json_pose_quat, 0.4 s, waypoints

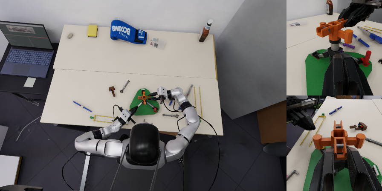R 312 -18 136, -13 96 -26, 99 13 0, 15. L 245 56 123, 75 -65 -10, -65 -76 0, 0. Camera -13 14 1079, 33 1 -94, 6 -100 1
{"right": {"position": [0.312, -0.018, 0.136], "rotation": [0.457, -0.524, -0.598, -0.400], "gripper": 0.015}, "left": {"position": [0.245, 0.056, 0.123], "rotation": [0.234, 0.693, -0.259, 0.630], "gripper": 0.000}}

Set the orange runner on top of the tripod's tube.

{"right": {"position": [0.311, -0.019, 0.136], "rotation": [0.459, -0.527, -0.600, -0.390], "gripper": 0.028}, "left": {"rotation": [0.234, 0.693, -0.260, 0.630]}}
